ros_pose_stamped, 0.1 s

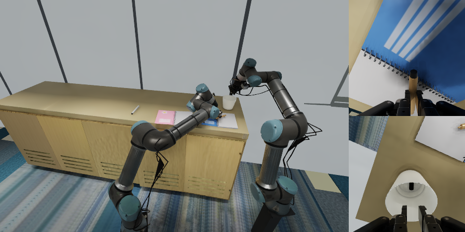R 636 -348 151, 42 4 -91, -9 100 0, 22. L 489 -194 36, 11 -57 -81, 96 28 -7, 12. Camera -566 325 719, 84 -13 -52, -15 -99 1
right_pose: {position: {x: 0.6359, y: -0.3481, z: 0.1506}, orientation: {x: -0.043, y: 0.975, z: 0.011, w: 0.218}}
right_gripper: {position: 0.0215}
left_pose: {position: {x: 0.4886, y: -0.1939, z: 0.0362}, orientation: {x: 0.561, y: 0.768, z: -0.210, w: 0.225}}
left_gripper: {position: 0.0121}

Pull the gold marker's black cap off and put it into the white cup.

right_pose: {position: {x: 0.6358, y: -0.3481, z: 0.1508}, orientation: {x: -0.043, y: 0.975, z: 0.011, w: 0.217}}
right_gripper: {position: 0.0217}
left_pose: {position: {x: 0.4642, y: -0.2454, z: 0.0361}, orientation: {x: 0.507, y: 0.809, z: -0.157, w: 0.252}}
left_gripper: {position: 0.0001}
